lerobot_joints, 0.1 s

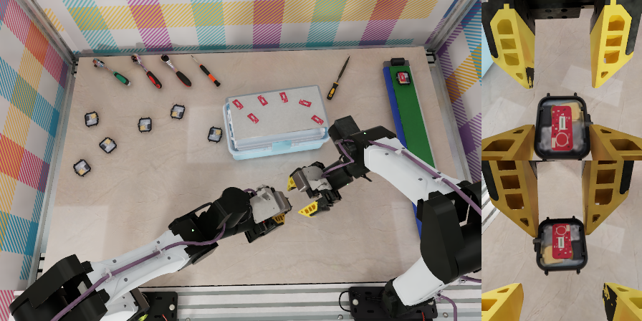R joints 19 103 66 -60 -56 -98, 233 -87 107, -33 77 -55, 93 37 -4, 56. L joints -53 83 36 14 12 7, 210 -33 115, 32 -79 -53, -92 -38 1, 37. Camera 28 38 902, 36 1 -93, -2 -100 -2
{"right_j1.pos": 18.9, "right_j2.pos": 103.4, "right_j3.pos": 65.6, "right_j4.pos": -60.4, "right_j5.pos": -56.2, "right_j6.pos": -97.8, "right_grip.pos": 60, "left_j1.pos": -53.0, "left_j2.pos": 82.8, "left_j3.pos": 35.9, "left_j4.pos": 14.5, "left_j5.pos": 12.1, "left_j6.pos": 7.3, "left_grip.pos": 40}

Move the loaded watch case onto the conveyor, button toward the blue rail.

{"right_j1.pos": 21.2, "right_j2.pos": 102.0, "right_j3.pos": 64.3, "right_j4.pos": -56.0, "right_j5.pos": -59.8, "right_j6.pos": -95.4, "right_grip.pos": 60, "left_j1.pos": -53.0, "left_j2.pos": 82.8, "left_j3.pos": 35.9, "left_j4.pos": 14.5, "left_j5.pos": 12.1, "left_j6.pos": 7.3, "left_grip.pos": 0}
